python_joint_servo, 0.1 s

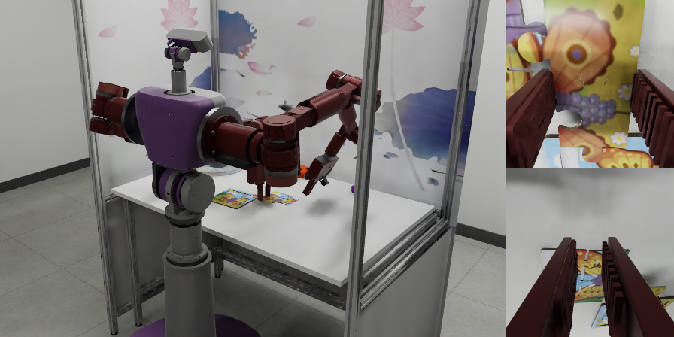R joints 5 90 106 49 9 59 78, 566 -81 56, -21 40 -89, -97 -19 14, 12. L joints 22 91 -13 -80 -66 99 11, 462 52 34, 0 1 -100, -100 -5 0, 39. Camera -1027 -1152 845, 72 61 -34, 65 -76 0
right.servo_j([0.096, 1.576, 1.858, 0.851, 0.164, 1.023, 1.370])
right.gripper.move(0.012)
left.servo_j([0.386, 1.582, -0.231, -1.400, -1.146, 1.729, 0.189])
left.gripper.move(0.039)

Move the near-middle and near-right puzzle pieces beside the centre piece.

right.servo_j([0.093, 1.572, 1.858, 0.845, 0.164, 1.026, 1.367])
right.gripper.move(0.011)
left.servo_j([0.354, 1.676, -0.212, -1.251, -1.155, 1.693, 0.230])
left.gripper.move(0.034)
